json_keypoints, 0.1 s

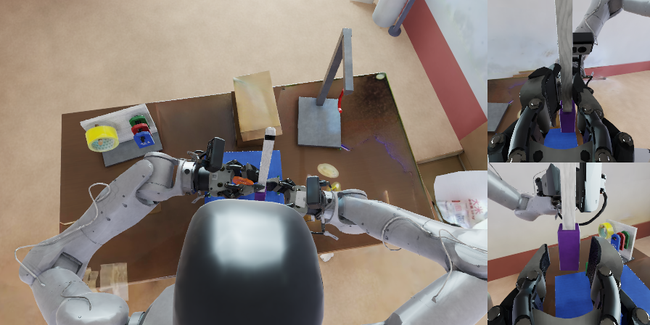R 334 -33 332, 2 97 24, 100 0 -9, 46. L 341 -24 403, 2 -99 10, -100 -1 9, 12. Camera 74 -3 1224, 35 2 -93, 10 -99 1
{"right": {"points": [332.0, -149.0, 303.2, 300.9, -32.7, 334.9, 367.1, -32.4, 329.2]}, "left": {"points": [338.5, 95.1, 391.4, 324.9, -24.5, 404.8, 357.2, -24.0, 402.0]}}

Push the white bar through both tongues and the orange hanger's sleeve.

{"right": {"points": [331.7, -147.7, 303.7, 302.2, -31.4, 335.4, 365.1, -31.1, 330.0]}, "left": {"points": [338.4, 95.1, 391.3, 331.1, -24.4, 404.1, 351.0, -24.1, 402.4]}}
